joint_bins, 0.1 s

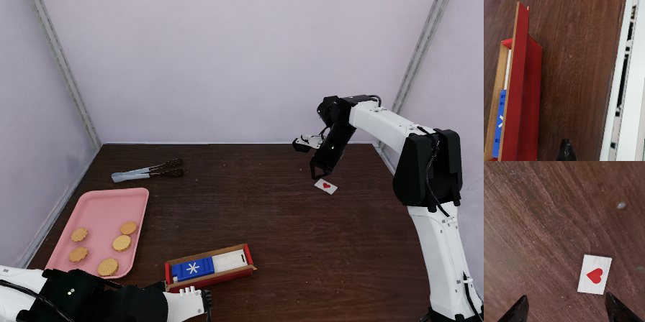R joints 16 135 127 -72 -8 -41, 474 -244 99, 13 17 -98, 84 -54 1, 65. L joints -91 69 33 -16 -25 1, 67 106 91, 41 -55 -72, -91 -23 -35, 0. Camera -161 -2 665, 77 0 -64, 0 -100 0

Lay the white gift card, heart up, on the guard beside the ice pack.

126 133 135 126 130 129 179 128 128 128 128 128 128 0
